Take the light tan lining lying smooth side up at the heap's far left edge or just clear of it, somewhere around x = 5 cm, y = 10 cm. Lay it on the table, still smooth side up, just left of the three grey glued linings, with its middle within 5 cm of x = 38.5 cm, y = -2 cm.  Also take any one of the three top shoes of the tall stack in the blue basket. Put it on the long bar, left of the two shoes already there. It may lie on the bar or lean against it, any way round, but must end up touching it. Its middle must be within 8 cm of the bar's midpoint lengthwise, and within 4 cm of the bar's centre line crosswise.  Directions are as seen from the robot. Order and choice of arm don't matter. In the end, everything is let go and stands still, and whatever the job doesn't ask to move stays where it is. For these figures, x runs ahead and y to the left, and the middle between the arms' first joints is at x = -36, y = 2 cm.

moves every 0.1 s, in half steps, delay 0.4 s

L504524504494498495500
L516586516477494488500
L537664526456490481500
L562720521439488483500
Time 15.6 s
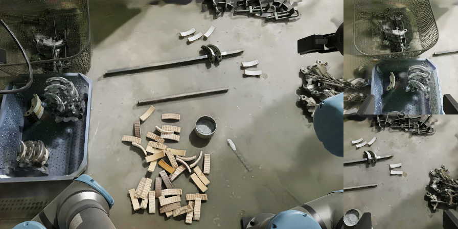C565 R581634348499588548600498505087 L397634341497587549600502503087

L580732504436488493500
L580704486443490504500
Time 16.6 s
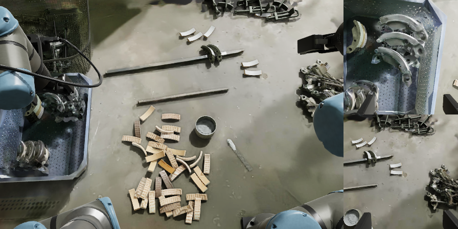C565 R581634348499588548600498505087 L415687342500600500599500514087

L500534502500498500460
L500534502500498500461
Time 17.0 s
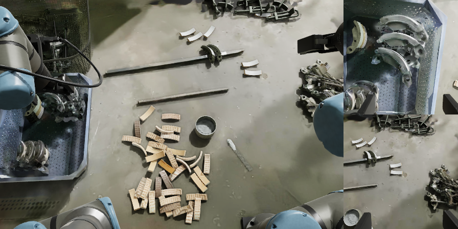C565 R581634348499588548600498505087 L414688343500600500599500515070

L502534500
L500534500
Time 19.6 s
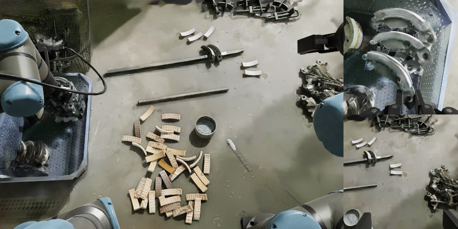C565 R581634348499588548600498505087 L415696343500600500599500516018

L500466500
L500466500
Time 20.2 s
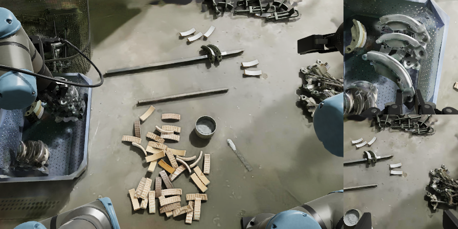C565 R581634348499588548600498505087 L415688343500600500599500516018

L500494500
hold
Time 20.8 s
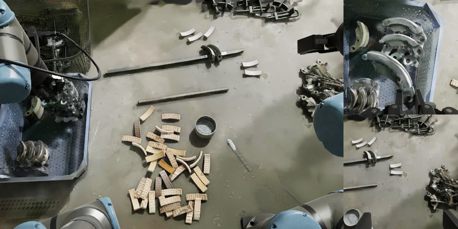C565 R581634348499588548600498505087 L415682343500600500599500516018

L521500548500486500490
L529502563502482500490
L538504576502478498490
L551508588502476498490
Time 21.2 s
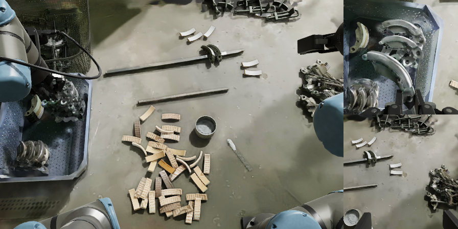C565 R581634348499588548600498505087 L415682344500600500598501517018

L562514599500474500490
L575522605500472500490
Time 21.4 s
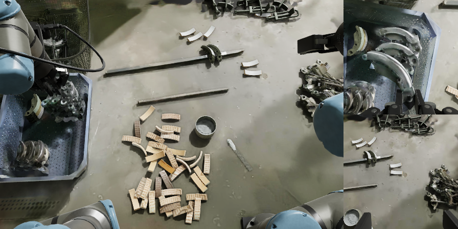C565 R581634348499588548600498505087 L417682349499600500598501522018

L587530608500468500490
L603538608500466500490
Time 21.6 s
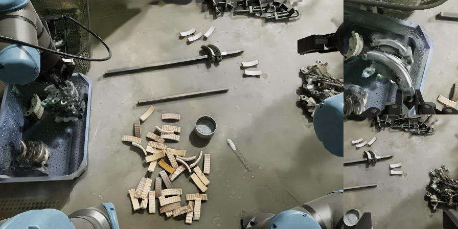C565 R581634348499588548600498505087 L421682356500600501596500529018

L615546607500466500490
L626556600500468500490
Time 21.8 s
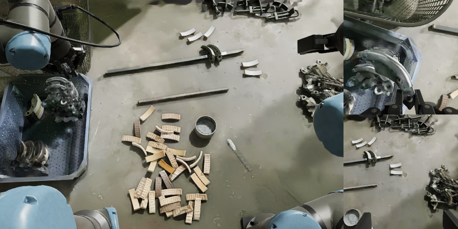C565 R581634348499588548600498505087 L427684366500600501593500537018

L635564593500466498490
L642570582500466500490
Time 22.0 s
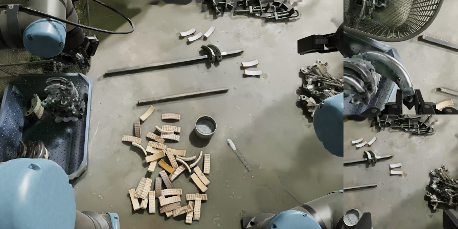C565 R581634348499588548600498505087 L435686375500600501589500546018

L645574572500468500490
L645578558498470500490
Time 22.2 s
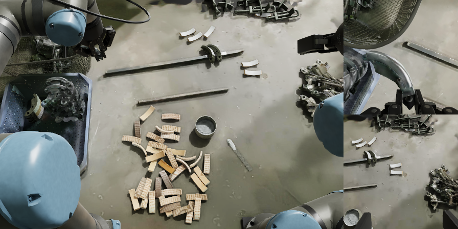C565 R581634348499588548600498505087 L449692388500600501582500558018

L640580545498472500490
L633578534498474500490
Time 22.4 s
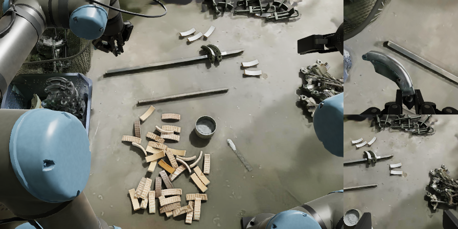C565 R581634348499588548600498505087 L458696394500600501577500564018

L620574523500476500490
L605566515500480500490
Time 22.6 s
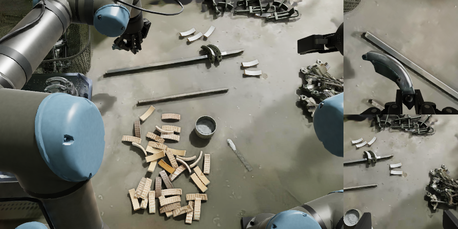C565 R581634348499588548600498505087 L475705401500600500568500573018

L586556507500484500490
L566542505500488500490
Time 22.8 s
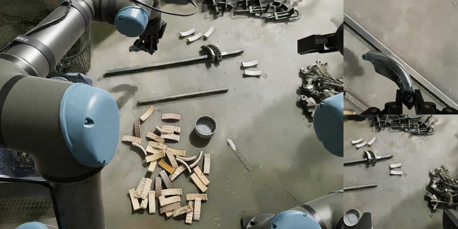C565 R581634348499588548600498505087 L488712405499600500561501579018

L540526502500492500490
L518512502
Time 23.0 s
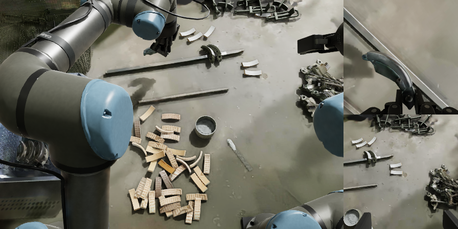C565 R581634348499588548600498505087 L498718406500600500555500583018

L504504500
hold
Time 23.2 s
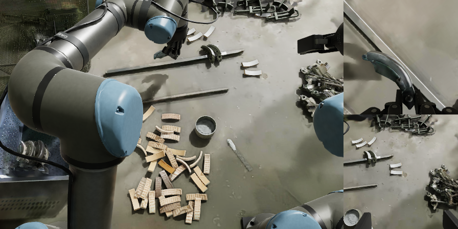C565 R581634348499588548600498505087 L503721407499600500553500585018

hold
hold
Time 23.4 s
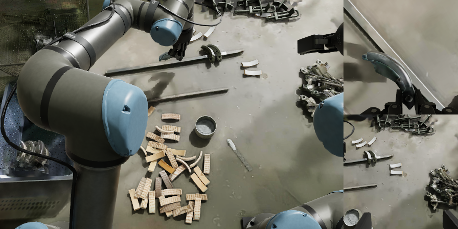C565 R581634348499588548600498505087 L506723407499600500551500586018

hold
hold
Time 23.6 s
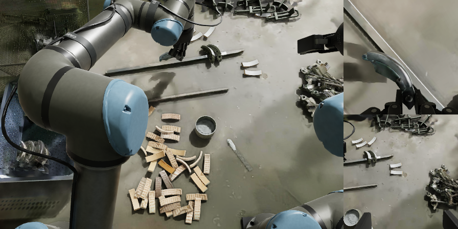C565 R581634348499588548600498505087 L506724407499600500551500586018

hold
L500514502
L500524504
L499532506
L497530506
L497526506
L496520504
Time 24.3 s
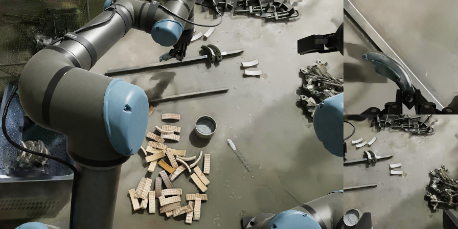C565 R581634348499588548600498505087 L506725407499600500551500586018

L498516502
L498512502
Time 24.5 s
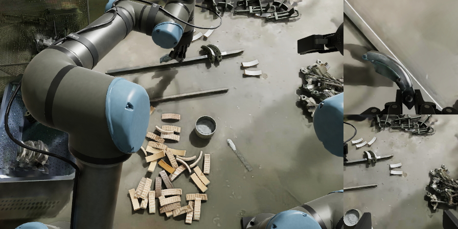C565 R581634348499588548600498505087 L507728408499600500551500586018

L498510500
L498506500
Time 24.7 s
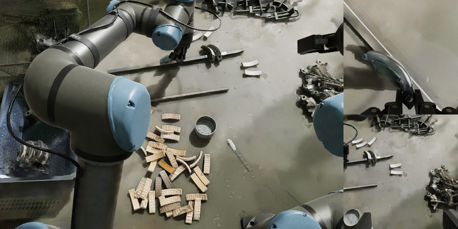C565 R581634348499588548600498505087 L507730408499600500551500586018

L498506500
L498502502500500500515
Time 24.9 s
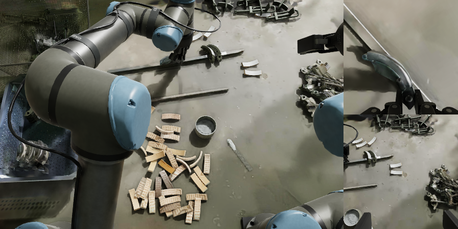C565 R581634348499588548600498505087 L506731408499600500551500586018

L498502500500500500515
L498500500500500500515
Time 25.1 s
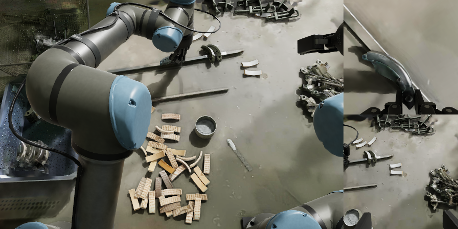C565 R581634348499588548600498505087 L506732408499600500551500586018

L498500500500500500508
hold
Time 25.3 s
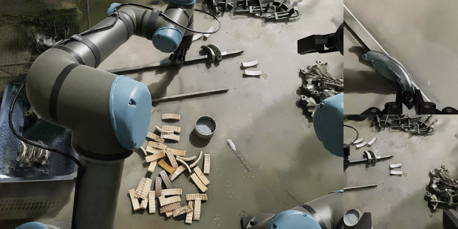C565 R581634348499588548600498505087 L506732408499600500551500586018

hold
hold
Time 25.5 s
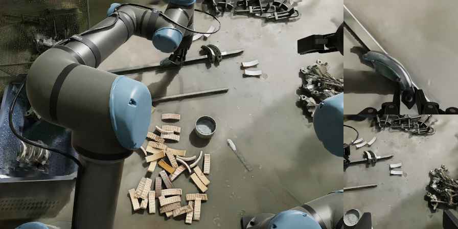C565 R581634348499588548600498505087 L506733408499600500551500586033

hold
hold
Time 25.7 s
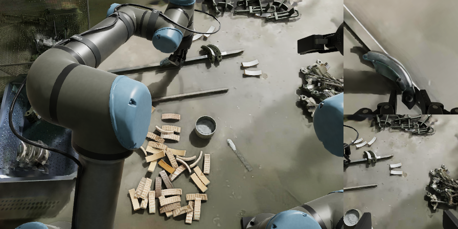C565 R581634348499588548600498505087 L506733408499600500551500586033

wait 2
L500486500
L500476500
L500466502
L500466502
L500466502
L502468500
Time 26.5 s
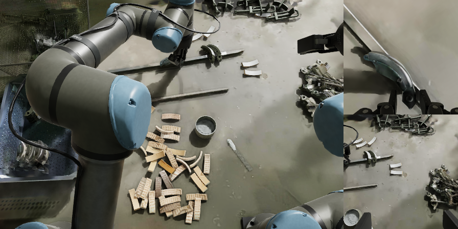C565 R581634348499588548600498505087 L506732408499600500551501586033

L502480502
L502490500
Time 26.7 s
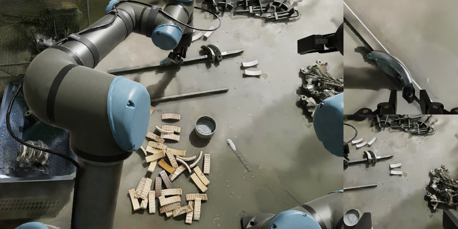C565 R581634348499588548600498505087 L506729408499600500551501586033

hold
hold
